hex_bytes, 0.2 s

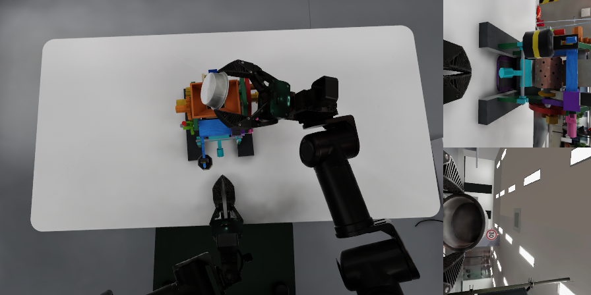R -23 559 210, -92 -38 5, 6 -2 100, 78. L -5 840 49, -8 29 95, 100 0 8, 0. Camera 867, -1 99 17, 100 1 0

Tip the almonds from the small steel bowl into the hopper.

80680A7E37F388E807538800800800800800800FEC
